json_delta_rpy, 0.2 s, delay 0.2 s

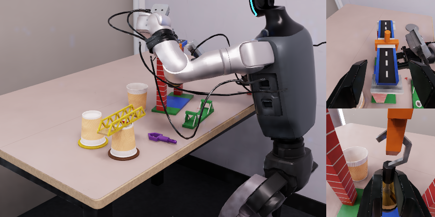R 351 -21 118, 90 39 -19, 40 -92 2, 13. L 332 45 237, 24 -87 -42, -96 -27 2, 56. Camera -489 1169 564, 55 -75 -37, -80 -60 1

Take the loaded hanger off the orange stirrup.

{"right": {"position": {"x": 0.2, "y": -2.6, "z": 0.5}, "rotation": {"roll": -0.1, "pitch": 0.5, "yaw": 0.0}, "grip": 0.00}, "left": {"grip": 0.70}}
